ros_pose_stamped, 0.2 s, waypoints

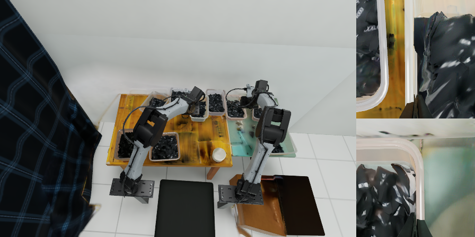R 519 -331 44, 45 13 -88, 6 -99 -12, 2. L 446 -12 58, 46 -13 -88, -3 -99 13, 2. Camera -163 42 969, 52 2 -86, 6 -100 1
right_pose: {position: {x: 0.5193, y: -0.3311, z: 0.0437}, orientation: {x: -0.970, y: -0.014, z: -0.233, w: 0.066}}
right_gripper: {position: 0.0020}
left_pose: {position: {x: 0.4460, y: -0.0117, z: 0.0585}, orientation: {x: 0.970, y: -0.002, z: 0.235, w: 0.066}}
left_gripper: {position: 0.0020}

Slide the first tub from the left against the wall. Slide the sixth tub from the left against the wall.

right_pose: {position: {x: 0.5330, y: -0.3239, z: 0.0428}, orientation: {x: -0.970, y: 0.011, z: -0.235, w: 0.060}}
right_gripper: {position: 0.0000}
left_pose: {position: {x: 0.4818, y: -0.0037, z: 0.0607}, orientation: {x: 0.969, y: 0.011, z: 0.242, w: 0.050}}
left_gripper: {position: 0.0000}
